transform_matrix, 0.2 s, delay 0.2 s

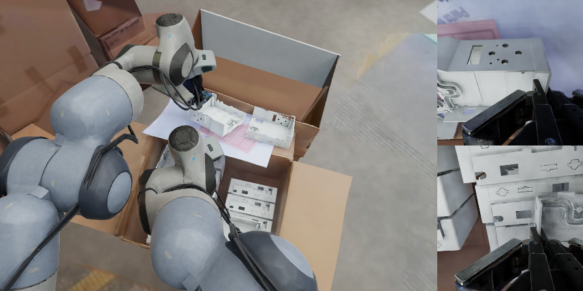R 488 72 167, 8 -2 -100, 22 97 0, 3. L 716 88 237, -10 -16 -98, 50 84 -19, 3. Camera 151 -24 1148, 42 3 -91, 8 -100 0
right matrix: -0.971 0.225 0.081 0.488 0.224 0.974 -0.019 0.072 -0.084 0.000 -0.997 0.167; gripper: 0.003
left matrix: -0.858 0.504 -0.100 0.716 0.514 0.842 -0.164 0.088 0.002 -0.192 -0.981 0.237; gripper: 0.003

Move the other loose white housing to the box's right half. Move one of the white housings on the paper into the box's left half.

right matrix: -0.971 0.227 0.076 0.473 0.225 0.974 -0.031 0.063 -0.081 -0.013 -0.997 0.194; gripper: 0.000
left matrix: -0.860 0.498 -0.112 0.685 0.510 0.844 -0.164 0.098 0.013 -0.198 -0.980 0.275; gripper: 0.000
